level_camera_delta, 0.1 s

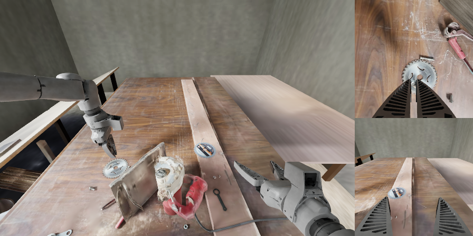R 271 414 337, -3 36 93, 100 3 2, 119. L -314 531 493, 9 100 -1, 12 -2 -99, 12. Base. Camera 603, 0 54 84, 100 0 0

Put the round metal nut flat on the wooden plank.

R500500500 L500500500500500500496 B510498500
